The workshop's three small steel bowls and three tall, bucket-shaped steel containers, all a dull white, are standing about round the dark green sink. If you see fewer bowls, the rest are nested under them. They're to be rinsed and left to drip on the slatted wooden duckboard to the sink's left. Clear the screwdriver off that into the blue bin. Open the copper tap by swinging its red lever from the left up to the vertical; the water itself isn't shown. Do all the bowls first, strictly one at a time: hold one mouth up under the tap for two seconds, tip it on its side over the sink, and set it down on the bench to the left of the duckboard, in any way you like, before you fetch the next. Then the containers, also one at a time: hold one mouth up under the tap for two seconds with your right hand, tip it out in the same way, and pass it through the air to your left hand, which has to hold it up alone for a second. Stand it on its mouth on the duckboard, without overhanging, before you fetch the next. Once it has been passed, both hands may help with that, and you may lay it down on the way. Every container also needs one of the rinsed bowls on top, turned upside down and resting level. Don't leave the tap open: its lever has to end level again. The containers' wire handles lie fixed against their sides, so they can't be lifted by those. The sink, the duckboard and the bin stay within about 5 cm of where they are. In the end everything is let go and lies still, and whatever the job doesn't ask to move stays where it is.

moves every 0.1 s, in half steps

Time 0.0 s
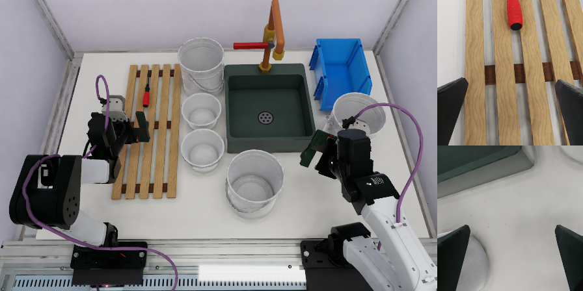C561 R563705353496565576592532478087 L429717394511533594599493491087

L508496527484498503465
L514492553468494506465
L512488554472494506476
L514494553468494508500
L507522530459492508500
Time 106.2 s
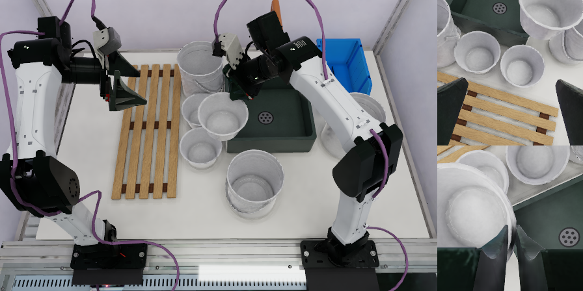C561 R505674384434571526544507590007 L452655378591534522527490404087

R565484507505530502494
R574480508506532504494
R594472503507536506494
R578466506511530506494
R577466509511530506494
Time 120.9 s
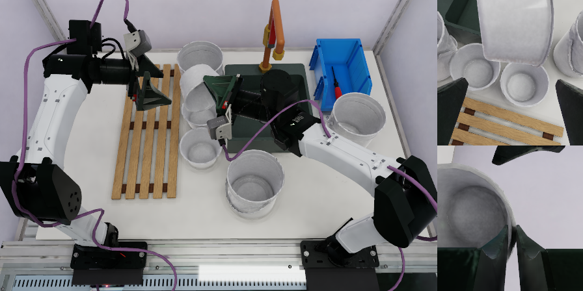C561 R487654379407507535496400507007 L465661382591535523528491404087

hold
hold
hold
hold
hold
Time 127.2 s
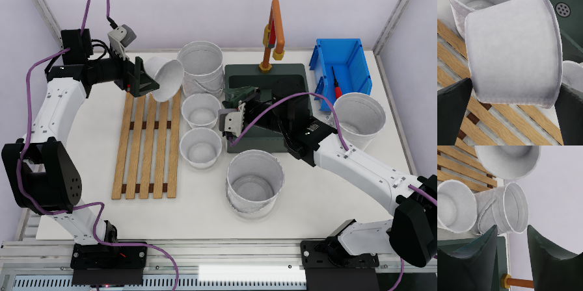C561 R498665376414521547507414551030 L450676403575542551563479425077

R497566503451518498500 L443526557492472497490
R497570503448520498500 L435530563492470497490
R496572502446522498500 L432526567494468496490
R496566500450518497500 L440516561497472497490
R497568499450520497500 L434512568497468497490
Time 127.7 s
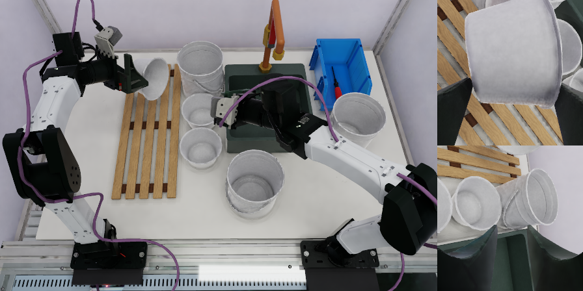C561 R497672379418530549514428568030 L439684410566546560575471440077

R499572498448520498500 L430510572499468498490
R498566496453518498500 L437500569502472499490
R496570495450520497500 L430504572502468499490
R497570495448520498500 L426508574499466498490
R497562495453518498500 L436502567502470499490
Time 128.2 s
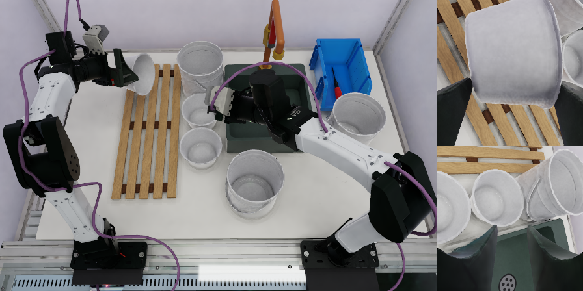C561 R495679381422539549522444580030 L429690418555550567583467456077

R499566494450520497500 L429506570500468500490
R499568494447522496500 L423510573500466500490
R501562493452520496500 L433502569500470500490
R503566492450520497500 L426508569500468500490
R505570491447522496500 L422512569497466499490
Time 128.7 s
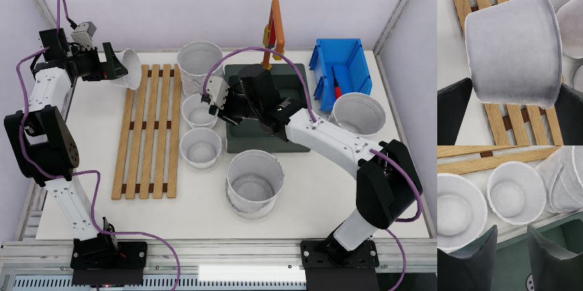C561 R493686383426549546531465588030 L417695427542555572590465474077

R505562491452520496500 L432508562500468500490
R504564494450520497500 L426512565497466499490
R507568490446520497500 L424516564496464500490
R507560490453518498500 L432508562498468501490
R507564490448520498500 L425514561496466500490
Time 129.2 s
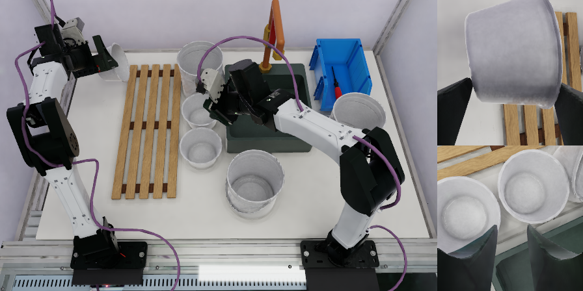C561 R491693385429558541540484590030 L406700437529558576593464492077

R508566488446520498500 L420520557493464499490
R505556487451518498500 L429516552495468498490
R507558486450518497500 L427526551493466499490
R508558483450518497500 L429532546493468499490
R506548484455514499500 L439524544496472500490
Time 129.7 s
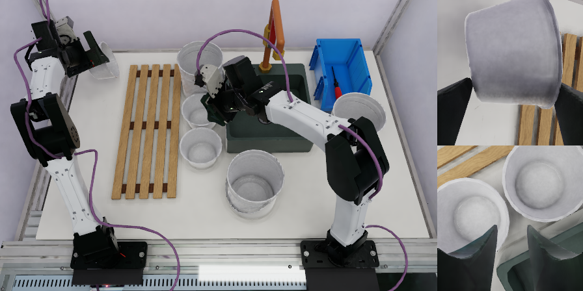C561 R489700387432564535548503588030 L396705445516563576593464510077

R509546482462512498500 L448532535497476499490
R511540477467510495500 L459532526498480501490
R511532477472508496500 L465528525501484502490
R509528481474506497500 L468520526503488503490
R510526480479506497500 L471514527507490501490
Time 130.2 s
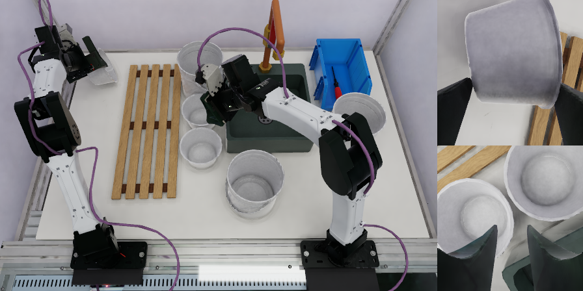C561 R489703387433567531551512585030 L392713446511567573591464519077

R511526482480504496500 L472506526510492502490
R513524481482504495500 L475502527512494503490
R513524481482504495500 L476510524511494504490
R513524481484504494500 L479516521508494503490
R513524481484502494500 L480526518505494502490
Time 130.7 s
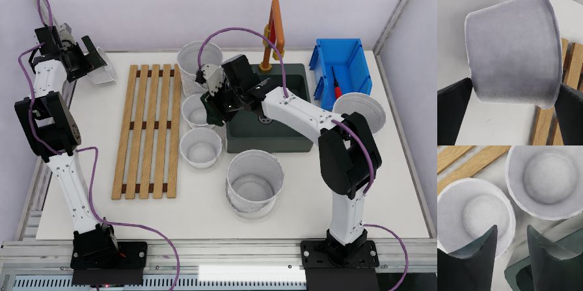C561 R489703386433568530552514584030 L391714448510566575591464519077

R512522483486502493500 L481526516505494502490
R509518487489502496500 L482524513505494502490
R506510493494502496500 L484518512505494502490
L482518508
L483518506
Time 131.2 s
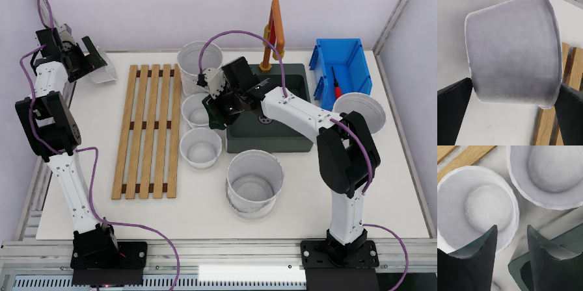C561 R490706384435572526554518582030 L391715449510564576591463519077

R498496501 L485518505
R497496503 L484518503
R497496503 L486518502
R497496503 L489516501
R499498503 L493516499
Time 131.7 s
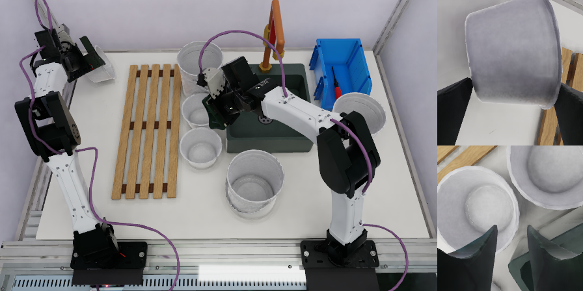C561 R490706384435571527554518582030 L389715450508562578591463520076

R498498501 L498516496
L502514495494502501490
L504514494494502501490
L504514494493502499490
L504514494493502499490
L504512494493502499490
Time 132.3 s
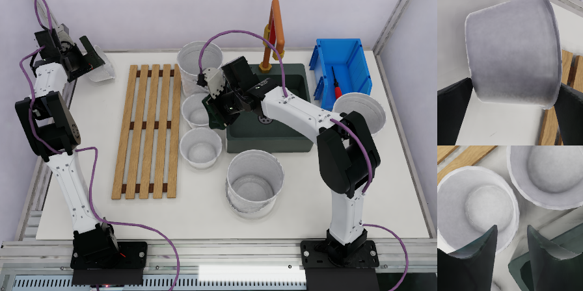C561 R490706384435571527554518582030 L389715451508562578591463520076

L503512492494502501490
L505510491
L505510491
L503510492
L503510492
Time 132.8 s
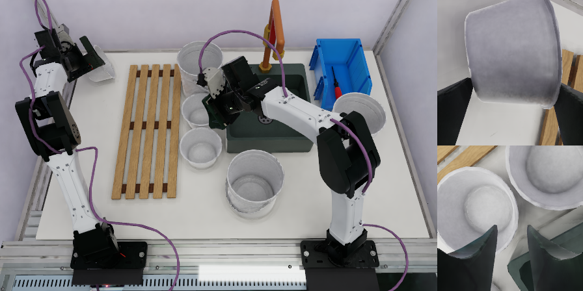C561 R490706385435571527554518582030 L389716451508562578591463520076

L503508492
L503508492
L502506495
L502506495
L502506495
L502506495
L502506495
L502506495
L502506495
L502506495
L502506495
L502506495
L502506495
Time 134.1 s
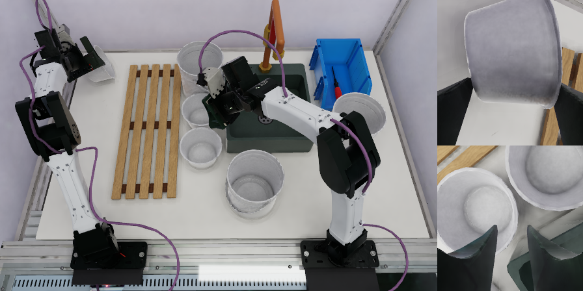C561 R490706385435571527554517582030 L389716450508562578591464519076

L502506495497498499514
L503506497497498499512
L502506495497498499512
L502486510505500497500
L501458522515500500500
